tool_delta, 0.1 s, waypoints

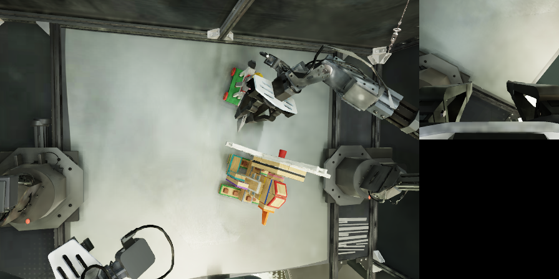R 231 576 35, -45 81 -38, -89 -36 28, 31. L -108 513 -253, 1 100 -5, 51 -5 -86, 50. Camera 711, 24 97 -4, 97 -24 0

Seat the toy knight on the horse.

R499499502500500501499 L500500500500500500499
